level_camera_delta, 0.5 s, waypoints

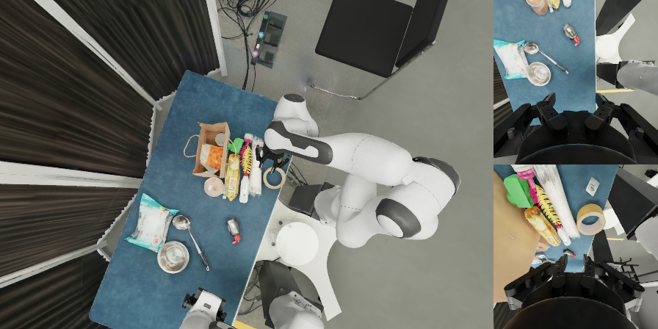R 79 1234 89, -22 74 -63, 95 1 -32, 36. L -136 1113 -383, 1 100 -1, 90 -1 -43, 85. Camera 1422, 0 100 8, 100 0 0

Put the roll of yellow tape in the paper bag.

R517566502486528505499
